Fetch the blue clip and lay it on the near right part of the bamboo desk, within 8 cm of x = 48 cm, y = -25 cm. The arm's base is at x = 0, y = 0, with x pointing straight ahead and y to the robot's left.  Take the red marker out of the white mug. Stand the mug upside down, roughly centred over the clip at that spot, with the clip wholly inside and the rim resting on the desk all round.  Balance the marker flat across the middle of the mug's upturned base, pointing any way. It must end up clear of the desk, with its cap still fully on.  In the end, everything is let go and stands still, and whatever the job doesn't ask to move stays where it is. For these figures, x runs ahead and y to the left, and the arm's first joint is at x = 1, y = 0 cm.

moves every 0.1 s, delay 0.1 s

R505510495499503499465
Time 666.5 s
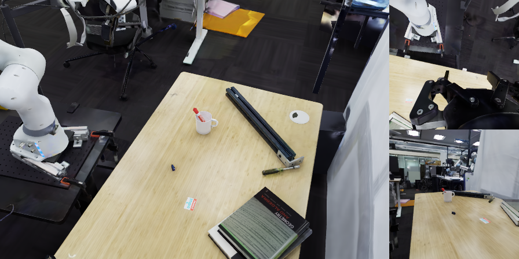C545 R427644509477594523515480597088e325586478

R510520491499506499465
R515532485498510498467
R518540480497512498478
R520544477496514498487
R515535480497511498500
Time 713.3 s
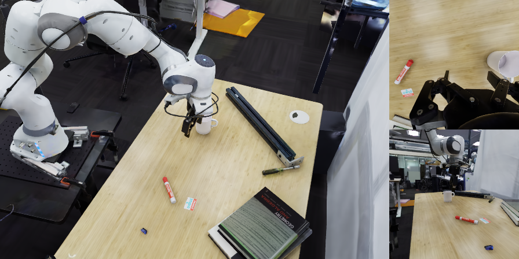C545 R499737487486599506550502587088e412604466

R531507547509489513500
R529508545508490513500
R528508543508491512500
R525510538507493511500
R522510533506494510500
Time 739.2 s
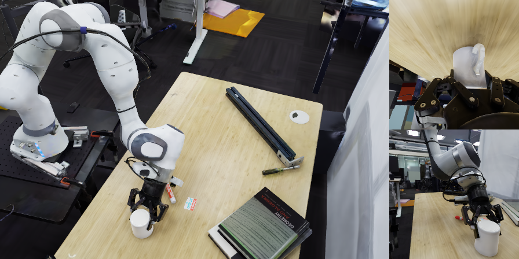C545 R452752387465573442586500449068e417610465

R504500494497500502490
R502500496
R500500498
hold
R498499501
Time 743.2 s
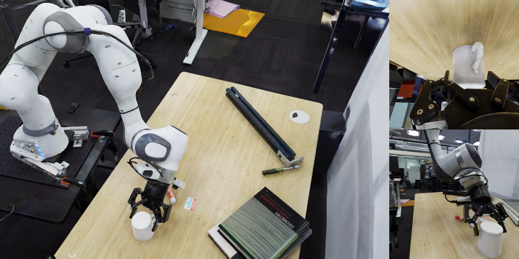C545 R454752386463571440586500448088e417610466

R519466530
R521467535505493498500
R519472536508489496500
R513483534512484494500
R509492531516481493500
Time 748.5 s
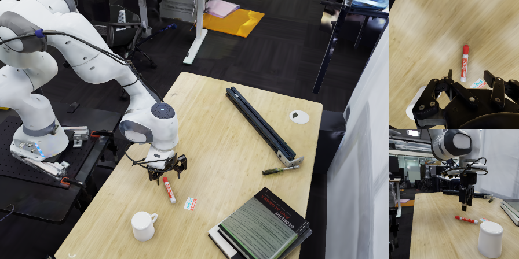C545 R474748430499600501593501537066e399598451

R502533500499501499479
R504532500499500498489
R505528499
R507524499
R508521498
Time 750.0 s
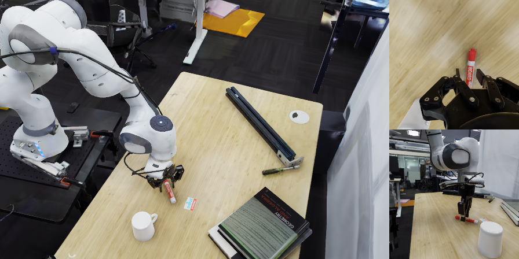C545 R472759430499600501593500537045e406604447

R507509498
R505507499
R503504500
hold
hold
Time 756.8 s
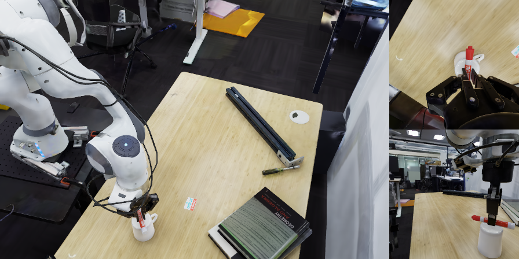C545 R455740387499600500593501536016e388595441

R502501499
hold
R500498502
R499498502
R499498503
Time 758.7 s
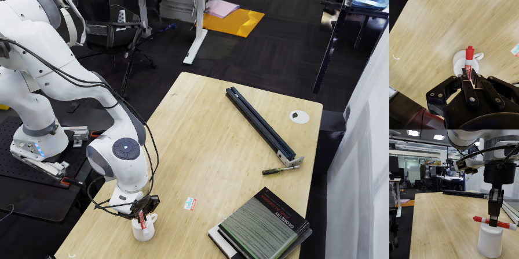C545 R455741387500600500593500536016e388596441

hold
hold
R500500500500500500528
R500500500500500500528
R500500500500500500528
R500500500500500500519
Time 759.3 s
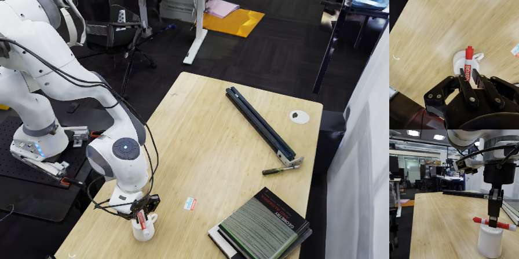C545 R455741387500600500593500536035e388596441

R500500500500500500510
hold
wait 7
R500496500
R500492500
R500477500
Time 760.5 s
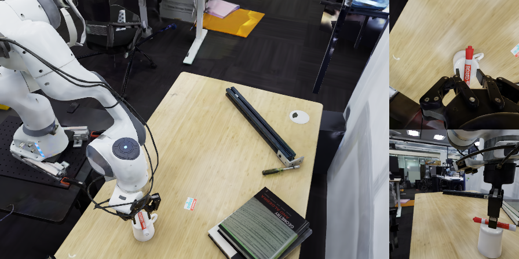C545 R455740387500600500593500536045e388595442

R500464500
R500451500
R499443500
R499450500
R499461499
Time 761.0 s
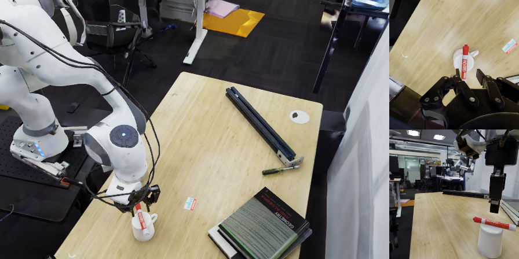C545 R456725387500600500594500535045e383590447

R499479499
R499492499
hold
R500504499
R500503498
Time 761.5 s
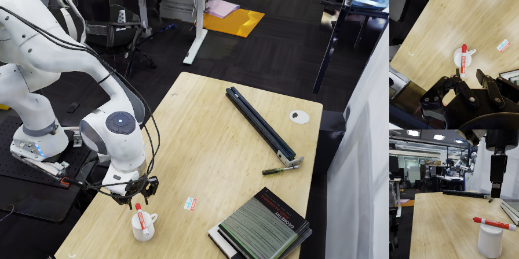C545 R455719388500600500594500535045e380587452

R501503498
R501503498
R502503498
R502503499
R502502499
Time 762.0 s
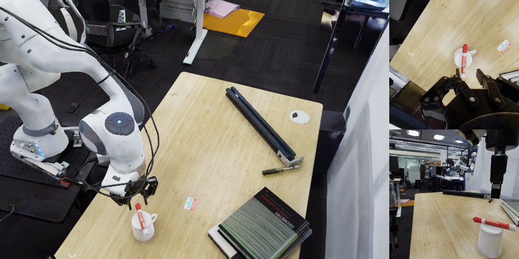C545 R455719388500600500593500536045e380587452

R503501499
R503500498
R503500498
R503499498
R502500498
R501500499
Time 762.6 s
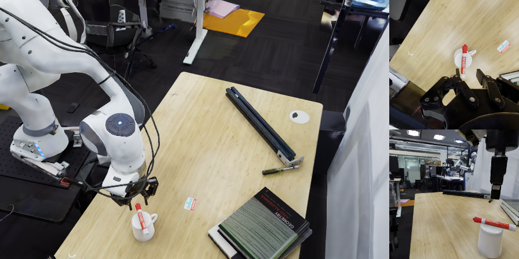C545 R455719387500600500593500536045e380588451

hold
hold
hold
hold
hold
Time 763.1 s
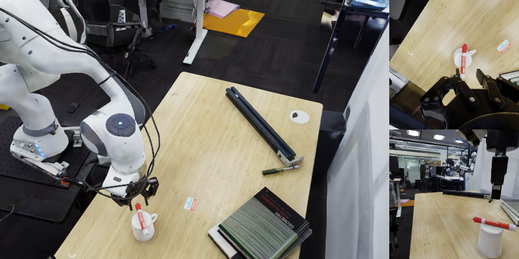C545 R455719387500600500593500536045e380588451

hold
hold
hold
hold
hold
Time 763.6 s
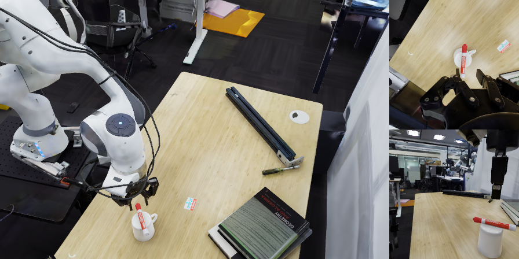C545 R455719387500600500593500536045e380588451

hold
hold
hold
hold
hold
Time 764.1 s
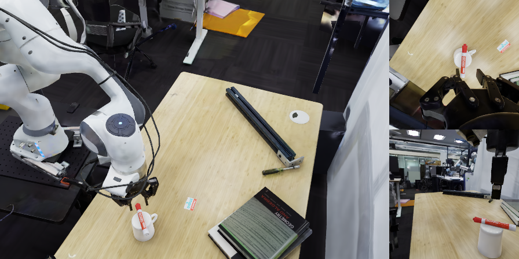C545 R455719387500600500593500536045e380588451

done
